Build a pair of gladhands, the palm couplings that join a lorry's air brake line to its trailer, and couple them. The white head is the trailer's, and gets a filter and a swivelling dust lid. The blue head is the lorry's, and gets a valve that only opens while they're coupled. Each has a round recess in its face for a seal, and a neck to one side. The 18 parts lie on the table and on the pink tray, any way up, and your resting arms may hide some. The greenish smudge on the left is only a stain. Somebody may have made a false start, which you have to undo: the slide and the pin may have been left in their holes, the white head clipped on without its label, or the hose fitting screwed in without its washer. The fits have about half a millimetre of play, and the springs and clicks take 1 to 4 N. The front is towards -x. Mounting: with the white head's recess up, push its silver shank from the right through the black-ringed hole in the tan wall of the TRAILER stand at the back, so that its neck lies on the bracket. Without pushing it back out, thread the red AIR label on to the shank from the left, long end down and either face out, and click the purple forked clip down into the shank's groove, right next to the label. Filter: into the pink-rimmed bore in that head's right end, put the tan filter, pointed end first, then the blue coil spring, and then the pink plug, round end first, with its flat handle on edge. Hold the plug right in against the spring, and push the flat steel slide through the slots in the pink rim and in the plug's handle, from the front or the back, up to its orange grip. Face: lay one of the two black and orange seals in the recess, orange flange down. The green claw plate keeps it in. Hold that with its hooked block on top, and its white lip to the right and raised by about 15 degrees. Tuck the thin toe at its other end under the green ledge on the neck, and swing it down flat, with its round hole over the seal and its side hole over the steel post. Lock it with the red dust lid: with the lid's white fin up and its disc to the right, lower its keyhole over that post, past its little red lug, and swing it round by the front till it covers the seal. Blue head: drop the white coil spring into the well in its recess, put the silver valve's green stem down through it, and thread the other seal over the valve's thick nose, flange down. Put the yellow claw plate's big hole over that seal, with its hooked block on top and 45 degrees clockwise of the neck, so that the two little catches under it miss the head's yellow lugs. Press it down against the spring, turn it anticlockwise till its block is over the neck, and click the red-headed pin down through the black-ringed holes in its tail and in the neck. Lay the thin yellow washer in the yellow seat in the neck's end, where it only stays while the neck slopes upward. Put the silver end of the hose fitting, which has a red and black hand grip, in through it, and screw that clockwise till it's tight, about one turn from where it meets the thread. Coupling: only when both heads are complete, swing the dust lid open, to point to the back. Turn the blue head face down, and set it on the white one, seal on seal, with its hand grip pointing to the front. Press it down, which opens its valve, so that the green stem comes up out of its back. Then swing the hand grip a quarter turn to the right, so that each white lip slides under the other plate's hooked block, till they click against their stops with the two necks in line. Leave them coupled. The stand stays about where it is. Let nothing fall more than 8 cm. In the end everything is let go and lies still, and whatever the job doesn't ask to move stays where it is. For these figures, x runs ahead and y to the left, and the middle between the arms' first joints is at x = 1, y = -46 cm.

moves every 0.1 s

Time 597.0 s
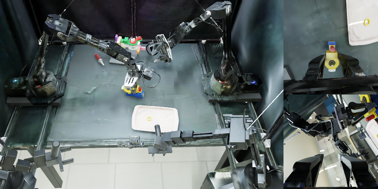C549 R516705487440494421463414534031 L494745470521598493473499404034

L507489500500500496490
L507489500500500496490
L506490500500500497490
L506490500500500497490
L506490500500500497490
L507489500500500496490
L507489500500500496490
L507489500500500496490
L506490500500500497490
L506490500500500497490
L506489500500500497490
L506489500500500497490
L506490500500500497490
L507489500500500496490
L507490500500500496490
R508488499 L507483500500500496490
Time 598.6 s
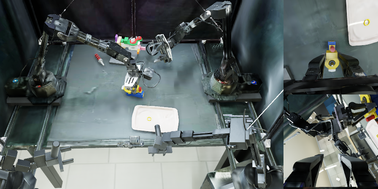C549 R516704487440494421463414535031 L494745470521598493473499404034

R515477498 L506475500500500496490
R525462497 L509461501501503489490
R530455497 L511449502503505481490
R529456496 L511453503504506478490
R527462496 L509465504504506479490
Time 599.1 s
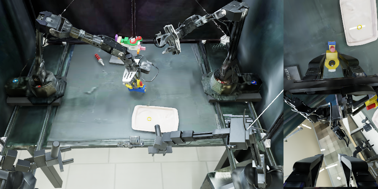C549 R526688485440494421463414535031 L496735471535593494468506405034

R523469496 L508474502504505482490
R514482498 L509475503505505481490
R506493499 L510472504505506478490
R502499499 L510470504507507476490
L511469506507507475490
